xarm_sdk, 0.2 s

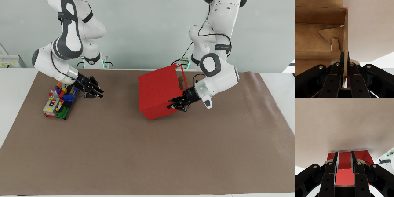R 463 -263 138, -5 64 -77, -100 2 8, 27. L 555 101 152, 4 -74 -67, 100 8 -3, 4. Camera 1059 -56 891, -60 5 -80, 3 100 4
right.set_servo_cartesian([463.4, -263.0, 137.9, 174.4, 39.5, -94.5])
right.set_gripper_position(260)
left.set_servo_cartesian([555.3, 100.8, 152.2, -177.7, 48.1, 96.0])
left.set_gripper_position(38)

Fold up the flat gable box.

right.set_servo_cartesian([460.7, -295.5, 144.9, 176.3, 34.3, -94.9])
right.set_gripper_position(259)
left.set_servo_cartesian([553.8, 96.5, 180.4, -179.5, 42.0, 95.8])
left.set_gripper_position(0)
